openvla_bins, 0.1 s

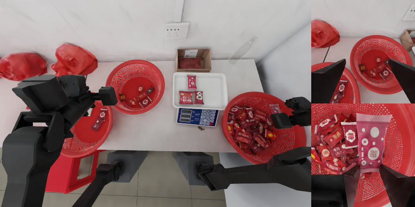R 588 85 496, 9 29 95, 99 -11 -6, 33. L -222 -59 408, 4 -56 83, 100 -2 -6, 86. Camera 660, -5 -28 -96

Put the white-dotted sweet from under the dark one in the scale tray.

120 121 130 128 128 128 81 128 128 128 128 128 128 255
